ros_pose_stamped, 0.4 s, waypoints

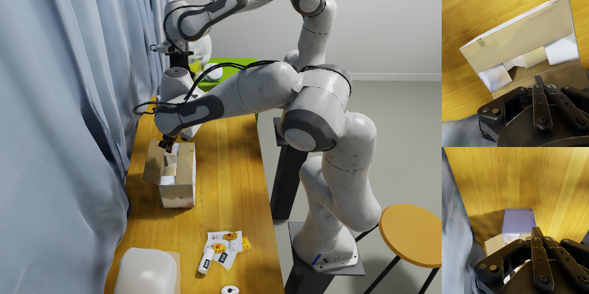R 511 -228 294, -3 34 -94, -100 -7 0, 1. L 532 46 234, 18 0 -98, 34 94 6, 0. Camera 319 837 1084, 2 -69 -72, -100 -3 0
right_pose: {position: {x: 0.5111, y: -0.2277, z: 0.2943}, orientation: {x: -0.719, y: 0.673, z: 0.129, w: 0.119}}
right_gripper: {position: 0.0008}
left_pose: {position: {x: 0.5322, y: 0.0458, z: 0.2344}, orientation: {x: 0.175, y: 0.980, z: 0.017, w: 0.089}}
left_gripper: {position: 0.0000}

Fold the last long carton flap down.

right_pose: {position: {x: 0.5112, y: -0.2275, z: 0.2943}, orientation: {x: -0.719, y: 0.673, z: 0.129, w: 0.119}}
right_gripper: {position: 0.0000}
left_pose: {position: {x: 0.6506, y: 0.0424, z: 0.2234}, orientation: {x: 0.187, y: 0.982, z: 0.006, w: 0.025}}
left_gripper: {position: 0.0001}
